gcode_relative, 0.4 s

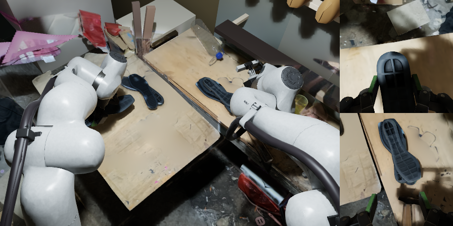R 646 -174 220, 35 21 -91, 51 -86 0, 72. L 566 438 91, -31 42 -85, 77 63 3, 56. Camera -4 43 1206, 49 5 -87, 10 -99 0

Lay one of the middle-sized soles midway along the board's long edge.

T1 G91 G1 X36.5 Y23.5 Z-19.0 A0.2 B0.1 C3.7 S71.7
T2 G91 G1 X-8.9 Y4.2 Z-41.2 A0.5 B-0.4 C2.4 S17.4
